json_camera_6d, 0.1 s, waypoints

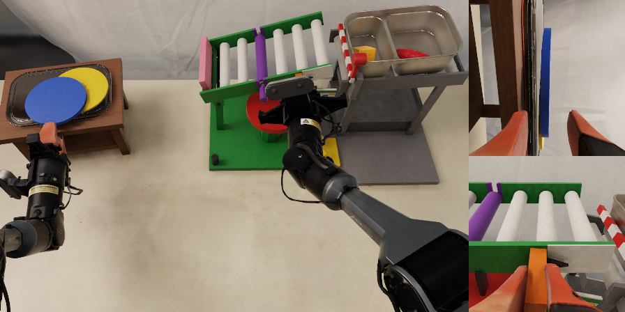R 131 -136 786, 7 -69 72, 95 -17 -26, 15. L -371 -44 807, -16 -83 54, 0 -55 -84, 31. Camera 849, 0 -51 -86
{"right": {"position": [0.131, -0.136, 0.786], "rotation": [-0.304, -0.699, -0.647, 0.950, -0.170, -0.262], "gripper": 0.015}, "left": {"position": [-0.371, -0.044, 0.807], "rotation": [-0.986, 0.140, -0.086, -0.005, -0.547, -0.837], "gripper": 0.031}}

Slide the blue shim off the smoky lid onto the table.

{"right": {"position": [0.131, -0.136, 0.786], "rotation": [-0.296, -0.702, -0.647, 0.952, -0.165, -0.257], "gripper": 0.000}, "left": {"position": [-0.371, -0.044, 0.807], "rotation": [-0.985, 0.149, -0.086, -0.009, -0.545, -0.839], "gripper": 0.030}}
